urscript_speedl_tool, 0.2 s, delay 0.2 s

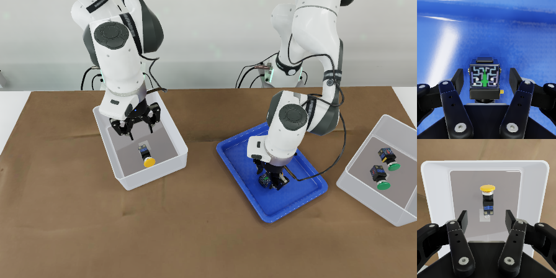R -192 686 495, 0 100 0, -90 0 -44, 58. L 212 854 428, 0 100 1, -55 -1 84, 63. Camera 874, 2 82 57, 100 -2 0

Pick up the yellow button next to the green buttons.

speedl(in_tool([0.001, -0.004, -0.007, 0.00, 0.00, 0.00]), a=5) # right
rq_move(86) # right
speedl(in_tool([0.000, -0.002, 0.000, 0.00, 0.00, 0.00]), a=5) # left
rq_move(70) # left
